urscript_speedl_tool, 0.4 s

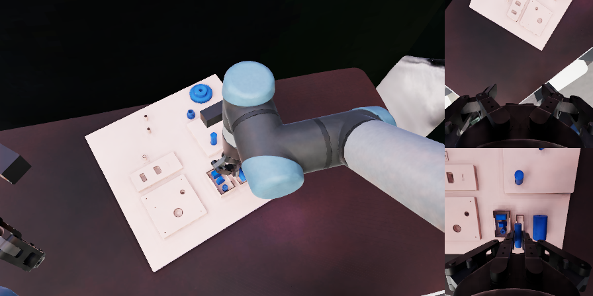R 38 682 325, 0 100 0, 85 0 53, 13. L -280 464 112, 0 100 -3, 87 -2 -49, 85. Camera 753, 0 88 48, 100 0 0

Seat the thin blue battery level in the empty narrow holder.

speedl(in_tool([0.006, 0.001, 0.018, 0.00, 0.00, 0.00]), a=5) # right
rq_move(255) # right
speedl(in_tool([0.000, 0.000, 0.000, 0.00, 0.00, 0.00]), a=5) # left
rq_move(0) # left
